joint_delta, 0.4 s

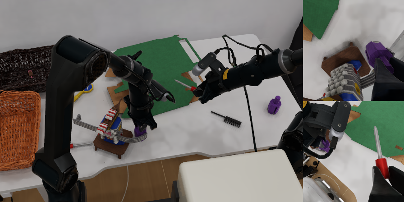R joints 40 74 -24 3 3 -7, 227 -112 236, 46 43 -77, 68 -73 0, 16. L joints -46 113 -57 3 37 11, 217 74 117, 0 0 -100, -89 -46 0, 17. Camera -399 157 989, 63 -12 -77, -19 -98 0

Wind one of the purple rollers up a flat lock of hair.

R500500500500500500484 L527499504496499311483
